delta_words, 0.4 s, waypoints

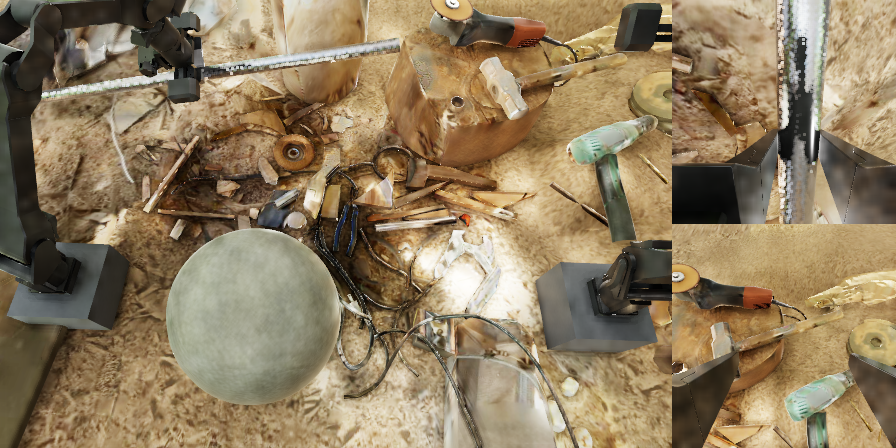R 505 465 564, 3 68 73, 100 -1 -3, 86. L -292 710 716, 17 94 31, -5 -30 95, 25. Camera 857, 1 90 44, 100 -1 0

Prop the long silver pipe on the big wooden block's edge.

L right 96 up 1 ccw 1 close 25
